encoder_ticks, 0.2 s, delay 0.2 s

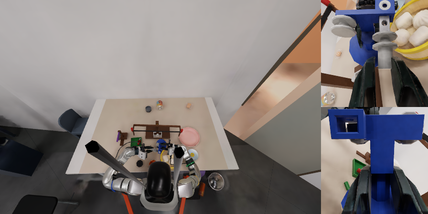R joints -37 -35 24 3 20 -28 54, 276 15 171, 11 99 0, 73 -8 68, 20. L joints -17 73 -8 -25 -27 -16 -46, 242 69 179, 27 -90 -35, -71 6 -70, 15. Camera -71 -6 1077, 63 2 -78, 3 -100 0
1632,1649,2320,2077,2280,1733,2660,20,1852,2876,1957,1762,1738,1862,1520,15

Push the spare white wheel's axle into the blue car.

1632,1652,2322,2077,2281,1733,2660,0,1845,2877,1949,1758,1738,1867,1525,0
